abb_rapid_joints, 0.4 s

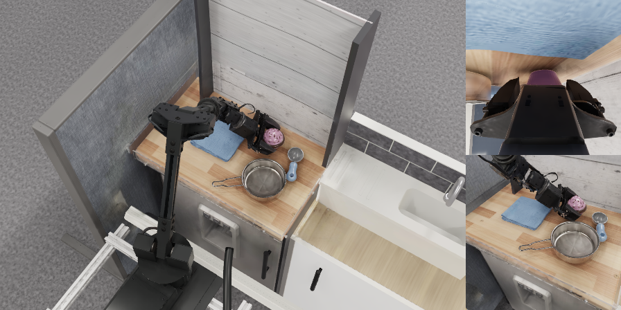R joints 17 33 15 -64 58 -48, 379 -12 24, 32 -72 -61, 93 36 6, 55. Camera -249 -329 1107, 43 29 -86, 55 -84 -1
MoveAbsJ [17.2,33.5,15.0,-64.5,58.0,-47.9], vmax, fine, tool0;
g_MoveTo 55.1;

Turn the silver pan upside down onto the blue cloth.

MoveAbsJ [18.8,30.6,15.2,-62.9,60.1,-49.2], vmax, fine, tool0;
g_MoveTo 56.0;
